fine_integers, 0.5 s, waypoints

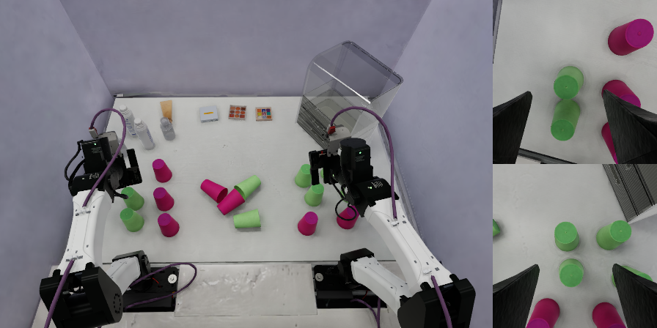R 287 -239 192, 79 17 -58, 23 -97 4, 80. L 267 376 164, 64 23 -73, 28 -96 -5, 80. Camera -168 1 946, 53 -1 -85, -1 -100 0
28654,-23873,19165,-27117,-3492,-13954,8017,26736,37638,16388,-27643,-3721,-10686,8029

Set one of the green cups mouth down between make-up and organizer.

27146,-24128,11263,-27519,-3155,-12728,8008,26094,38195,10985,-28396,-4148,-10071,7934
